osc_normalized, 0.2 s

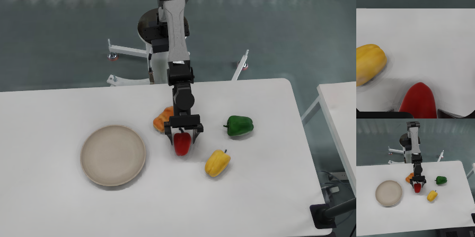R 541 -34 29, 75 -7 -66, -10 -100 0, 73. Camera 952 -157 1037, -44 11 -89, 19 98 3

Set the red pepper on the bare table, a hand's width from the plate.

[0.000, -0.003, 0.000, 0.001, 0.001, -0.011, 0.16]
